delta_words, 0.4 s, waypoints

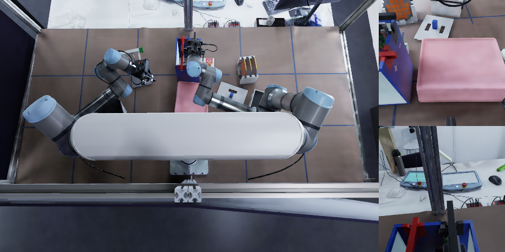R 19 1297 790, 2 59 81, 100 6 -7, 14. L -228 1306 572, 57 82 -6, -9 0 -100, 0. Camera 1607, -1 98 21, 100 1 0

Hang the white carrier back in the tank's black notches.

R right 2 down 5 tipaway 0 close 14 L tipaway 0
